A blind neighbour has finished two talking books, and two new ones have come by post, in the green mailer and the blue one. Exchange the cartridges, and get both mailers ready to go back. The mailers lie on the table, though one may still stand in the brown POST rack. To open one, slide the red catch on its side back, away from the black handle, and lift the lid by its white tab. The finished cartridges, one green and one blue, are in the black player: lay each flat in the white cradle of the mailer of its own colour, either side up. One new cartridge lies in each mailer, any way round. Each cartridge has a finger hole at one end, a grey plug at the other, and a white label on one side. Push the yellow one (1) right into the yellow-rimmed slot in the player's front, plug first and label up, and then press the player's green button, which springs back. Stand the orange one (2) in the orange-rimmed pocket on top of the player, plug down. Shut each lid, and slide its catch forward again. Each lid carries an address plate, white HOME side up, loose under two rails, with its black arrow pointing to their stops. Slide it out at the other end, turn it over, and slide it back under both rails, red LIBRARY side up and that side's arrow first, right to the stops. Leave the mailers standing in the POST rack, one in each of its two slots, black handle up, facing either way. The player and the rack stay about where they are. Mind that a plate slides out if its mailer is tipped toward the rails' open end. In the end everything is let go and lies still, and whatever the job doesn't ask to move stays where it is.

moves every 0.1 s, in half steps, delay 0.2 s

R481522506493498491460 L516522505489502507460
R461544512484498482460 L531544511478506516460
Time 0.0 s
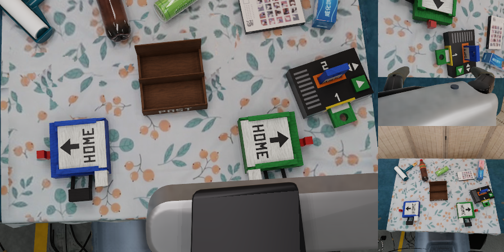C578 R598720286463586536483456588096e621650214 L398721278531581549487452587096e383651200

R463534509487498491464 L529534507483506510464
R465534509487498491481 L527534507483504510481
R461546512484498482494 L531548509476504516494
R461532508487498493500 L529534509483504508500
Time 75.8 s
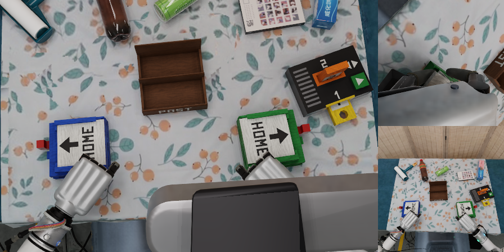C578 R534758273465590525428457555015e597690238 L455758274526591533557458571024e394683214

R486506460 L521502468
R487486471 L518484476
R491480485 L509478489
R502452498 L496454498
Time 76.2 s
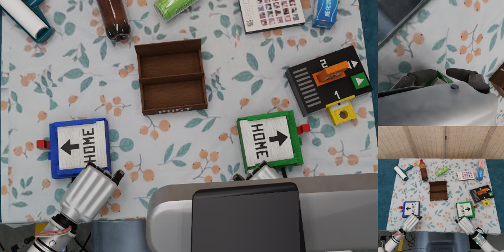C578 R532762269466591525428458554015e596693235 L457761270526591532558458570024e395686213

R504428502 L492430503498496500500
R518446518494508497523 L474446516494490501520
R531476529490516495523 L462476524490484503520
R544496540487522493512 L445496531487478507510
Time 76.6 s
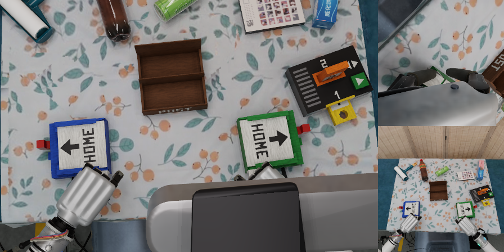C578 R533752269467591525428458556021e600686238 L457752269526591532557459571026e391679212

R550502547485524491505 L440500535485476507500
R537502538489518493500 L451502528487482505500
R535502535489518493500 L453500528487482505500
R542504542487522491500 L445502533485478507500
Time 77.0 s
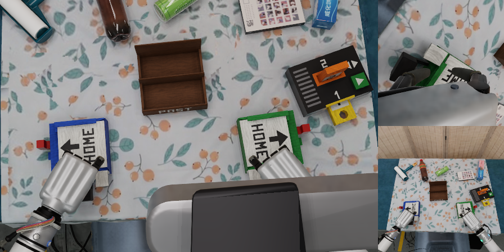C578 R543751277476595521436469570035e603678242 L445751276517595525546470583035e388671213

R537502536491518493500 L455500528490482503500
R535502535489518493500 L455500528488482503500
R544504542485522491500 L447502533485478505500
R535500537491518493500 L455498530489482505500
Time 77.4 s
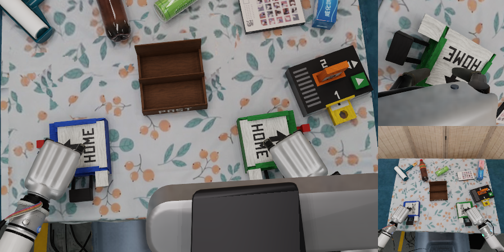C578 R550752284484597516444478580035e604673244 L436752280511598518537479591035e387667214

R533502533490516495500 L459500526489482505500
R533504533488518495500 L457500526487482505500
R535500535491518493500 L457498526490482503500
R516500520492510497500 L474498518494490501500
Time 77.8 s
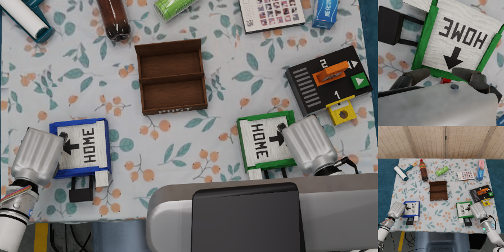C578 R559753292491599509454488588035e604666247 L426753286505599510524489596035e387662217

R513500515494508497500 L481498514494492501500
R515502515494508497500 L478500516494490501500
R514500517494508497500 L478498516496490502500
R511500513496506498500 L483498512498494502500
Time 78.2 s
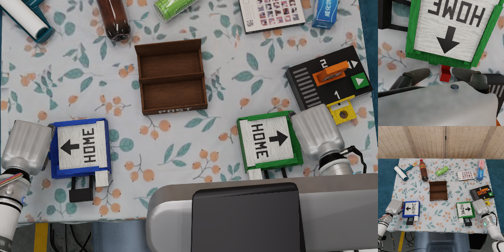C578 R564754297496600504462495592035e603662249 L420754290502600504515496599035e388658221

R507500511498504498500 L485496511498496502500
R507502509496504500500 L487498511498494502500
R509500511496506500500 L487498511498494502500
R509498511498506498500 L487496511498494502500
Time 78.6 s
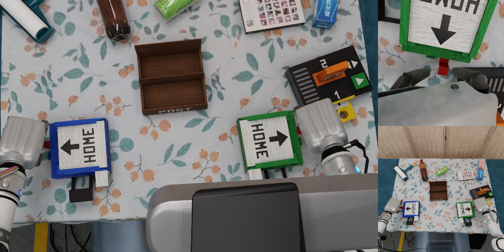C578 R566754299498600502465498594035e602660250 L417754291501600501511498599035e388657222

R505498509 L489496509
L495496508
L498498504
L500496504
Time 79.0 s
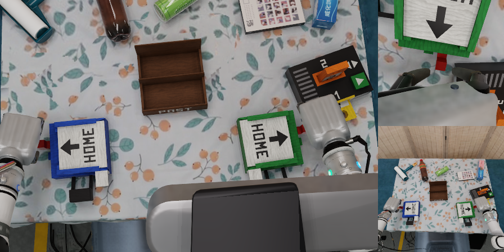C578 R568754301499600500468499595035e602659251 L415754292500600500509500600035e389656224

L500496502
L500496502
L500496502
hold
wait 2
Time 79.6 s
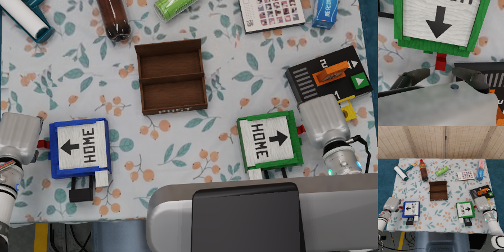C578 R568754301499600500468499595035e601660251 L415754293500600500508500600035e389657224

hold
R500528500 L500528500
R500556500 L500556498
R501546488 L501546488
R502520482 L502520484
R504504474 L500506476
R505502464 L503504464
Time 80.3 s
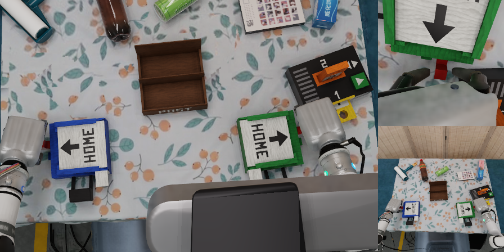C578 R568761301499600500468499595035e601665250 L415760292500600500508500600035e389662223

R504504456 L506504458
R504504458 L504504460
R502480480 L500480482
R500458502 L498458504
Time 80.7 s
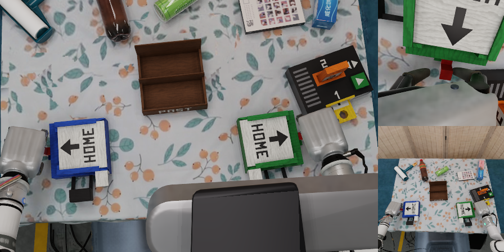C578 R569761294499600501468499595035e602666249 L416761286500600501508499600035e388662221

R497462512500502500500 L501462514500496500500
R493480507498504500500 L505482511
R473492507498516500500 L525494516500486500500
R452496516500526500500 L537494530500474502500
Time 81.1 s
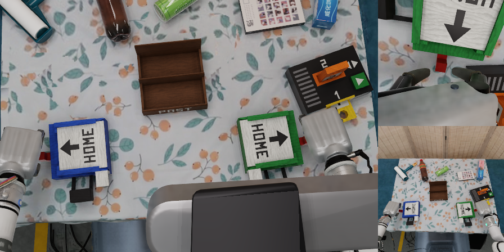C578 R569755294499600500470500595035e602663250 L416755285501600500507500600035e388659222

R455502508500518504500 L540500520500482496500
R478504502500506504500 L519504508500492496500
R498520498 L502522500
R498534500 L502536502
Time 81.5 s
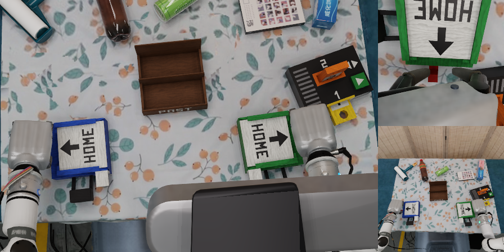C578 R562755297499600500480500598035e598667252 L422754289500600500495500600035e391663227

R496528496 L506528501
R493514493 L506514497
R476504494 L524504500
R461502492 L540502502
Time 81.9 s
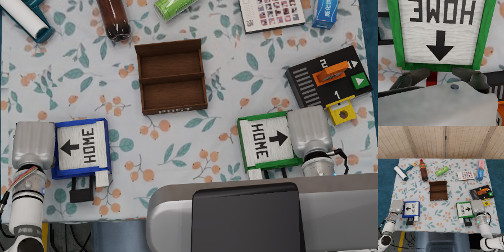C578 R561759297499600500481500598035e597671252 L422759290501600500494500600035e393667228

R469500493 L534502501
R473500493 L528502501
R473500493 L528502503
R467500493 L534500503
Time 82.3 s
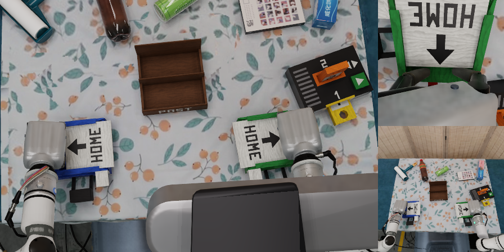C578 R556759296499600500481500598035e594674253 L428759290500600500494500600035e395670230

R478502494 L522502500
R484502495 L516502500
R484502495 L516502500
R482500494 L518502500
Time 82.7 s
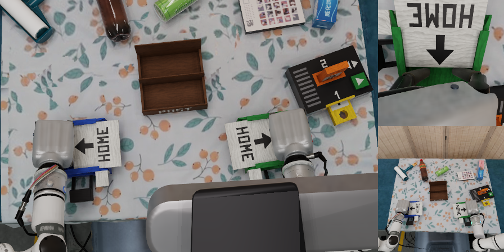C578 R551759295499600500481499598035e591676254 L432759291500600500494500600035e398672232

R482500494 L518502500
R482500494 L518502500
R482502494 L518502500
R488502495 L512502499
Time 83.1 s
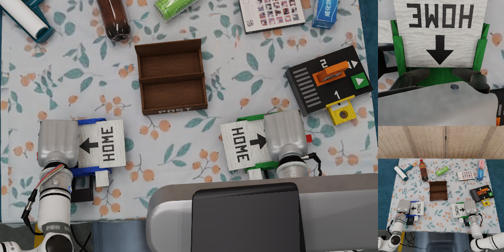C578 R548759295499600500481499598035e589678255 L435759291500600500494500600035e399674234

R494502495 L506502499
hold
hold
hold
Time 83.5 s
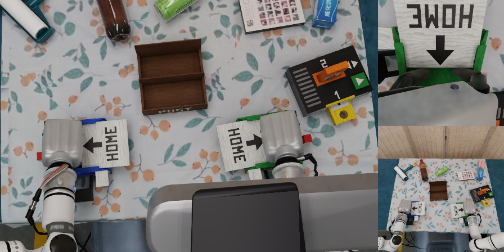C578 R547759294499600500481499598035e588678255 L437759291500600500494500600035e400674234

R504468498496504502500 L500472498500502502500
R506434497492506503500 L496442496500504504500
R502438500487514511482 L504450496499516508483
R495464493478520516482 L515476489499526514483
R491480489474520518492 L528496481496532518492
R487482489476520518500 L532502481496534520500
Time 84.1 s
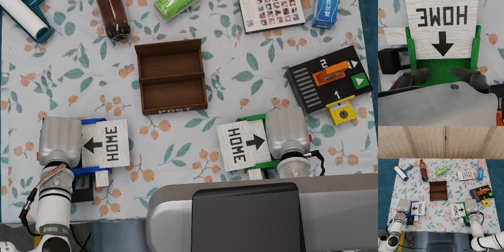C578 R547750293492599489490510599024e591669257 L438751289494600499505501600024e399668237

R489484489476520518500 L534504481496536520500
R487484489474520518500 L532504481496536518500
R489484491474520518500 L532504481496534518500
R489482491476520518500 L530504481496534520500
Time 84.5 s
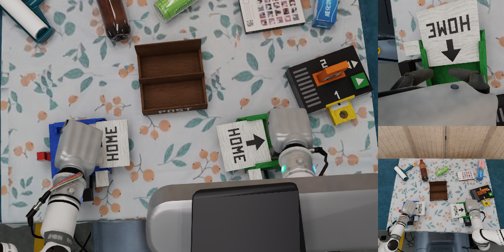C578 R545747290477594473502528596024e594660257 L445751286480598500529506595024e402664241

R491482493476520518500 L534502481496536520500
R491484493476520518500 L532504481496536520500
R491484493476522518500 L532504481496536518500
R491484491474522518500 L530504481496534518500
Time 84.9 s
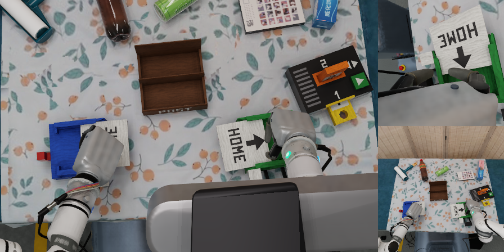C578 R543744287463585462510544589024e596653256 L451752282468595504548513587024e405662245

R491484491474522518500 L528502483496534520500
R493484493476522518500 L526504484496534520500
R493486491476522518500 L521504486496536520500
R493486493476524518500 L517504488498534522500
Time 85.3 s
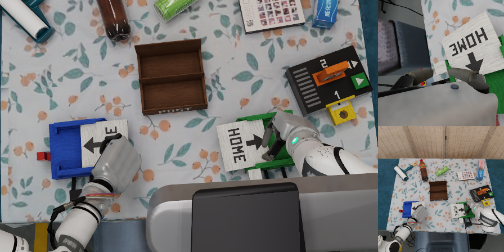C578 R540741284445569454516563576024e598647255 L459752278456589512568524569024e412657250

R491484493474524518500 L513504491498534522500
R491484491474522518500 L513506491498534520500
R491486491476522518500 L507506495498534522500
R493486491476524518500 L502506498498534522500
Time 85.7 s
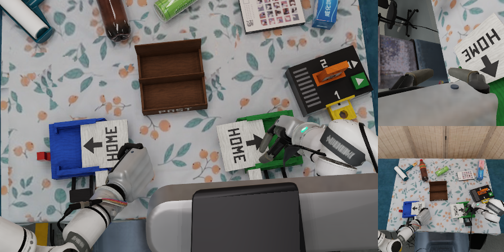C578 R538738282430552451517578560024e600646253 L462753276448582523579536550024e419651255

R493486491474524518500 L500504500500534522500
R493486491474522518500 L498504502502532522500
R491488489474522518500 L498504502500532522500
R491488489472524517500 L496504502500534522500
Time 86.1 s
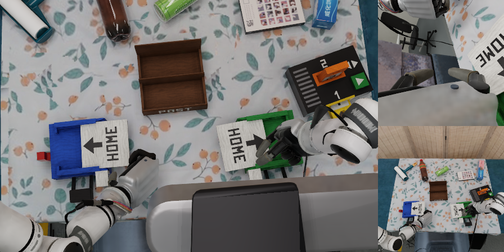C578 R536735280419536454515588545023e602647251 L463754276443574535582547532024e425646257

R493488487472524517500 L496504502500534522500
R493488487474522518500 L498504502500534522500
R493488487474522518500 L498504502500534522500
R491488489472522517500 L498504502502532522500
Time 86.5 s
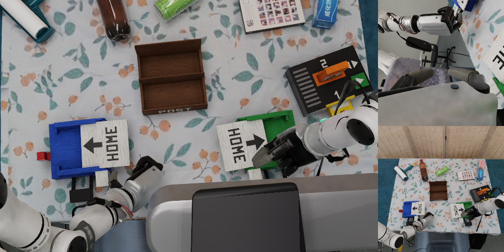C578 R534733277409517463508596525023e604651250 L464755275443566549579560512024e432641259

R491488487472522517500 L498504502502534522500
R491488487474522518500 L498506500500534524500
R493488487474520516500 L498506500500534524500
R493488487474520516500 L500506500500534522500
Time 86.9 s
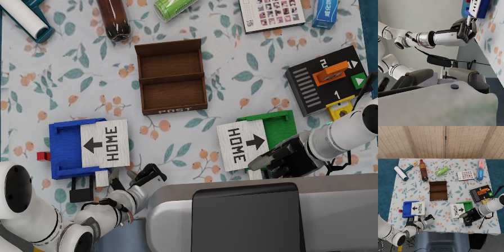C578 R532730275403499476498600506023e605657248 L464756276447556563569572494024e442638259

R491486487474522518500 L498504500500532522500
R491488487472522517500 L498504502500534522500
R491488487472520517500 L498504502500534522500
R491488487474520518500 L498504502500534522500
